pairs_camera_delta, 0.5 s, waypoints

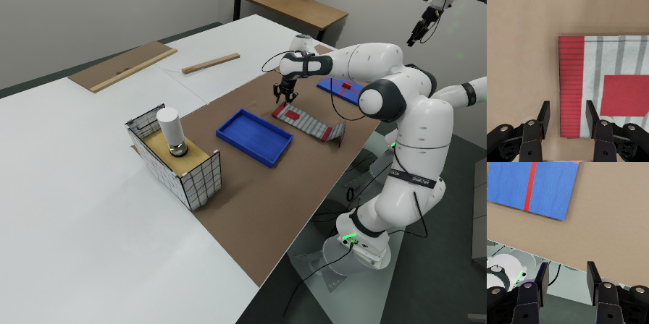R 948 -677 1097, -11 58 81, 37 -73 57, 40. L 214 -334 1096, -12 57 81, 82 52 -24, 45. Camera 717, 11 -58 -81

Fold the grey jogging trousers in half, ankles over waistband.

R: position x=+0 y=+0 z=+0 | L: position x=-2 y=+23 z=+26 rotation rx=-0.1 ry=-0.1 rz=-0.2 grip=+1
